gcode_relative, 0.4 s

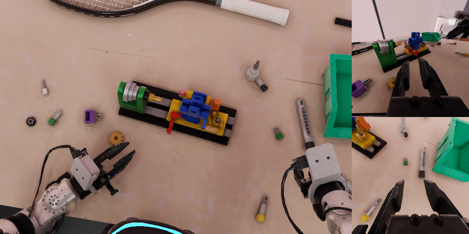R 289 -243 68, 64 24 -73, 47 -88 12, 42. L 236 115 69, 77 -64 4, -64 -77 2, 18. Camera 81 -19 936, 27 6 -96, 22 -98 0

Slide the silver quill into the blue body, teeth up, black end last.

T1 G91 G1 X11.6 Y-7.4 Z-5.1 A0.8 B-0.4 C-3.1 S42.2
T2 G91 G1 X0.0 Y0.0 Z0.0 A0.0 B0.0 C0.0 S17.9
